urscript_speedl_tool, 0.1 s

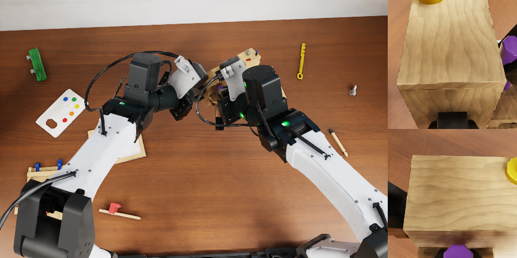R 68 690 368, -45 62 65, 85 5 53, 12. L 13 705 379, 72 53 44, 52 -1 -85, 14. Camera 896, 0 93 37, 100 0 0

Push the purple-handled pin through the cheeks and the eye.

speedl(in_tool([0.013, 0.001, -0.009, -0.02, 0.04, -0.05]), a=5) # right
rq_move(255) # right
speedl(in_tool([0.000, -0.005, -0.004, 0.00, 0.00, 0.00]), a=5) # left
rq_move(255) # left
